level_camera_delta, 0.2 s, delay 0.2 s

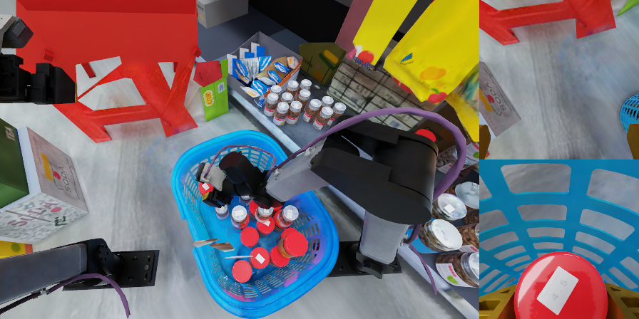R -85 584 223, -75 64 18, 25 1 97, 50. L -355 259 275, -2 88 47, 100 1 3, 93. Camera 694, 2 87 49, 100 -2 0

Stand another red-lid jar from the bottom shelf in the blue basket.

R505510497500501498458 L500500500
